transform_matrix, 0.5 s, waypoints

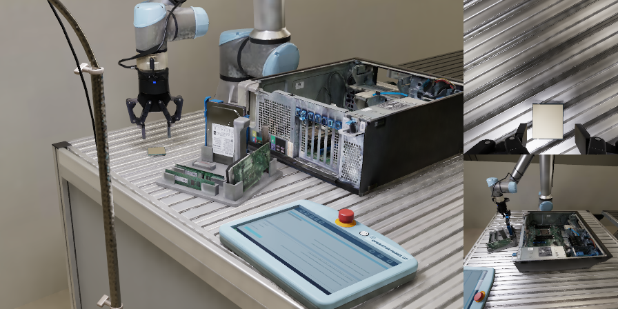R 141 -388 50, 0 0 -100, 49 87 0, 58. Camera 1391 -1158 567, -72 59 -37, 63 78 0
matrix: -0.874 0.486 -0.003 0.141 0.486 0.874 0.001 -0.388 0.003 0.000 -1.000 0.050; gripper: 0.058

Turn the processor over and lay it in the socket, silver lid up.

matrix: -0.874 0.485 -0.003 0.140 0.485 0.874 0.003 -0.390 0.004 0.001 -1.000 0.014
